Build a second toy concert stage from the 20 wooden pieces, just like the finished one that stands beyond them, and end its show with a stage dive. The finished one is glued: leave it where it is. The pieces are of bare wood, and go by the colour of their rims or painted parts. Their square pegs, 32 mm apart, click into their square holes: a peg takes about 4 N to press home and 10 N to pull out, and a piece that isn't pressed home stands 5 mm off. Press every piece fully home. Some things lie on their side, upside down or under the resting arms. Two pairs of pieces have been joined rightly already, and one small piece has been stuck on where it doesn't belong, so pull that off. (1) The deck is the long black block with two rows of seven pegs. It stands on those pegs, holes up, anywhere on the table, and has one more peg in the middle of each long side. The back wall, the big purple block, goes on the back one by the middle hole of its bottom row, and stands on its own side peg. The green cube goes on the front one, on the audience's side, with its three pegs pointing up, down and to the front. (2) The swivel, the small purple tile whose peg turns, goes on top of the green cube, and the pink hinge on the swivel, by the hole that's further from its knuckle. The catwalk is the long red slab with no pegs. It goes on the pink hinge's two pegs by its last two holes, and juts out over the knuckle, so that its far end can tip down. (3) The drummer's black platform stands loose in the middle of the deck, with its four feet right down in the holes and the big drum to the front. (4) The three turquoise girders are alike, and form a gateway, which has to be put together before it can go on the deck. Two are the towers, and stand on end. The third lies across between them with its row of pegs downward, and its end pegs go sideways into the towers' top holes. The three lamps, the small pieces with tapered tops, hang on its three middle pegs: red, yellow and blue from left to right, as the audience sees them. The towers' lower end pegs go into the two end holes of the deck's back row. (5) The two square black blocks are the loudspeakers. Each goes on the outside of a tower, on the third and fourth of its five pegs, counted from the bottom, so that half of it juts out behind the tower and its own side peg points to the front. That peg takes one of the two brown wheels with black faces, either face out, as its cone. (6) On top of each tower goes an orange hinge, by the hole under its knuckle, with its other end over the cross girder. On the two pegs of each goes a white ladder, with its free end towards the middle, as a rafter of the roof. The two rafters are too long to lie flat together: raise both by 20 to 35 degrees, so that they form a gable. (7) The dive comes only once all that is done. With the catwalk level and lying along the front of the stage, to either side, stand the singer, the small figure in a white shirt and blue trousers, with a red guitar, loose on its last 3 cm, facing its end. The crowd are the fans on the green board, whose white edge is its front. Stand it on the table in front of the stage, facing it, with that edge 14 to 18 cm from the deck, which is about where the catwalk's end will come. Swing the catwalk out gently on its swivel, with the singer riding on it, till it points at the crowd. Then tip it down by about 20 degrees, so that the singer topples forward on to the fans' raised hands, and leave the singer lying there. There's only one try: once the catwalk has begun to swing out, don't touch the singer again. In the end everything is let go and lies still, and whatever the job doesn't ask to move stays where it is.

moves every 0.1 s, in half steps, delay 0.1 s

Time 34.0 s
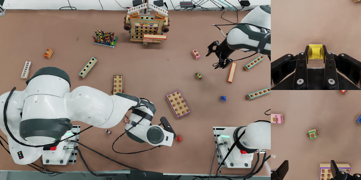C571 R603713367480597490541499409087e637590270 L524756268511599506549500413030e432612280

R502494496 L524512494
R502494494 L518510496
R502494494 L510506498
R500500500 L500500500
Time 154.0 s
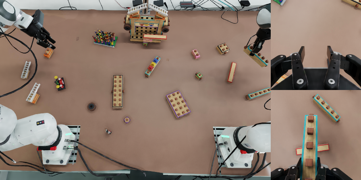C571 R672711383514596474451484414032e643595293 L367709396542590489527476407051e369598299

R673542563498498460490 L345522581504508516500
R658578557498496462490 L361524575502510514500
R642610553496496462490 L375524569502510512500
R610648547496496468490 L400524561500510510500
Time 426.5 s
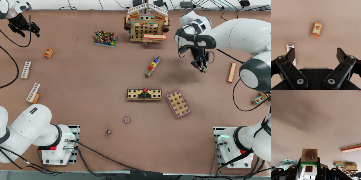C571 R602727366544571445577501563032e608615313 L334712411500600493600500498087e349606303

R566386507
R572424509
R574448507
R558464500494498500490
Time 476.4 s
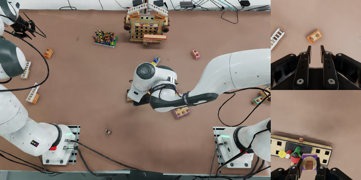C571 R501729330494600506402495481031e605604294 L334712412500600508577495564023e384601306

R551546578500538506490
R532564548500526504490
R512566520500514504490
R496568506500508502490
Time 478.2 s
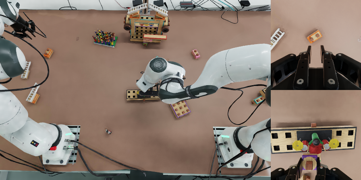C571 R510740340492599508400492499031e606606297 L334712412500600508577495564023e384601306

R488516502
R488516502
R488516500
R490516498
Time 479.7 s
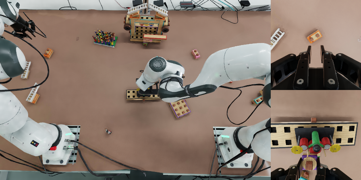C571 R509741344491599511400492497031e605607299 L334712412500600508577495564023e384601306

R488540488
R490516500
R500500500
R500500500
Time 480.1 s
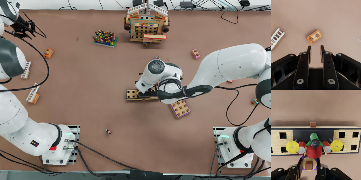C571 R508747342491599509400492496031e602610301 L334712412500600508577495564023e384601306

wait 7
R498502504
R496504508
R496504508
R496504506
R496504506
R496504506
R496504506
R496504506
R496504506
R496504506
R496504506
R496504506
R496504506
R496504506
R496504506
R496504508
R496506508
R494506510
R492506512
R490508512
R490508514
R490508514
R490508514
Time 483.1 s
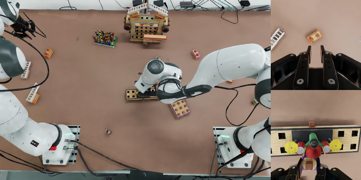C571 R507747342491599509400491496031e602610301 L334712412500600508577495564023e384601306

R490508514
R490508514
R490508514
R490508514
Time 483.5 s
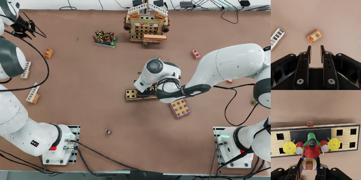C571 R506747343491599509400491496031e601611301 L334712412500600508577495564023e384601306

R494508512
R496510510
R498510510
R498508508
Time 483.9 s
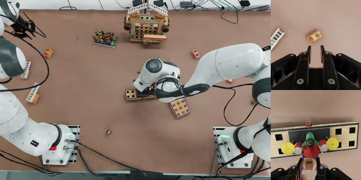C571 R505747344491599509400491496031e601611302 L334712412500600508577495564023e384601306

R498508508
R498508508
R498508508
R498508508
R498508508
R498508508
R498508508
R498508508
R498508508
R496506510
R496504510
R494504512
R494504512
R494506512
R494508512
R496508510
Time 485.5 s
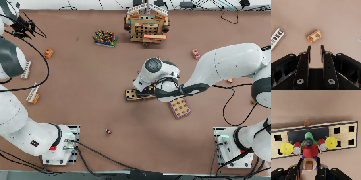C571 R505746344491599509400491496031e601612302 L334712412500600508577495564023e384601306

R496510510
R498510508
R498510508
R498510506
R498510508
R498510506
R498510506
R498510506
R498510506
R498510506
R498510506
R498510506
R498510506
R498510506
R500506504494498494490
R500502500490498488490
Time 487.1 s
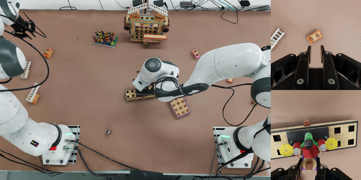C571 R504746345491599510400491496031e600612302 L334712412500600508577495564023e384601306

R500496500494498494490
R498490500500498504490
R500484500500498506490
R504480498
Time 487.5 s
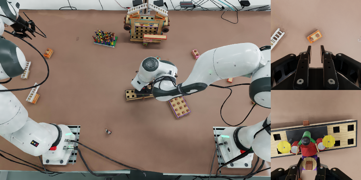C571 R504746345493599509400493496031e600613303 L334712412500600508577495564023e384601306

R508480498
R508480498
R508480498
R508480498
R510482498
R512482496
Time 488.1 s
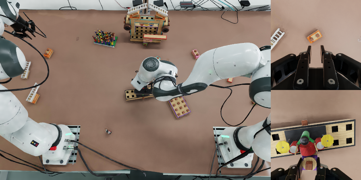C571 R503746345491599509400492496031e600612302 L334712412500600508577495564023e384601306

R512484494
R512486492
R508490492
R504496494
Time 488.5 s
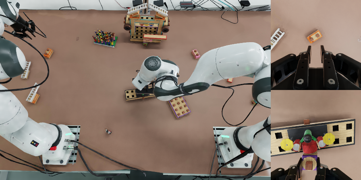C571 R504744345491599510400491495031e601611302 L334712412500600508577495564023e384601306

hold
hold
R498504502
R498504502
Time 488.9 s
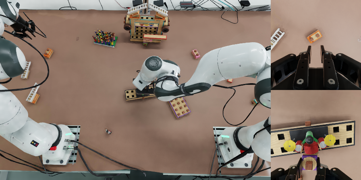C571 R505744345491599509400491495031e602610301 L334712412500600508577495564023e384601306

R498504502
R498504502
R498504502
R498504502
R496504502
R496502502
R496502502
R496504502500496500490
R496506502502492502490
R496508502502488502490
R496510502502486504490
R496510502502486504490
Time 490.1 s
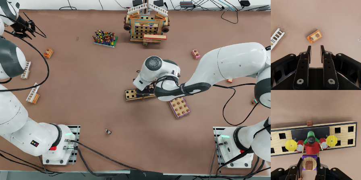C571 R505744345491599509401492491031e602610301 L334712412500600508577495564023e384601306

R496512500502486506490
R496512498502484506490
R498514498502484506490
R498514498502488504490
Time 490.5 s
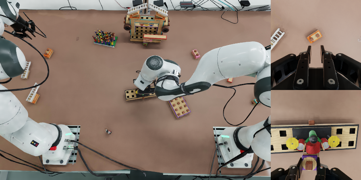C571 R505744345490599508402491485031e602611302 L334712412500600508577495564023e384601306

R498516498502492504490
R496514498504496504490
R496512496504496504490
R498510498
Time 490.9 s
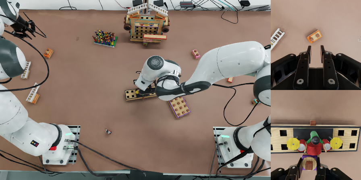C571 R505746345489599508402490482031e602611303 L334712412500600508577495564023e384601306

R498508498
R498508500
R498508500
R500508500
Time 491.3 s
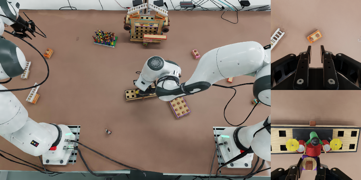C571 R504746345488599508402490481031e602611303 L334712412500600508577495564023e384601306

R502506502
R502502502
hold
hold
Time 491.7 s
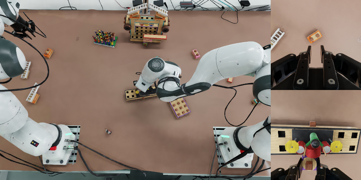C571 R504747345487599509403489479031e602611303 L334712412500600508577495564023e384601306

hold
hold
hold
hold
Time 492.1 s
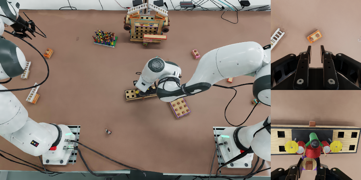C571 R504747345487599509403489480031e602612303 L334712412500600508577495564023e384601306

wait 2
R502504502
R502506502
R502506502
R502506502
R502506502
R502506502
R502506502
R502506502
R502506502
R502506502
R502506502
R502506502
R502506502
R502506502
R502506502
R502506502
R502506502
R498506504
R496506506
R492506508
R490506510
R488508512
R484508514
R482508516
R480508518
R478508520
R476508520
R480508516
R482510514
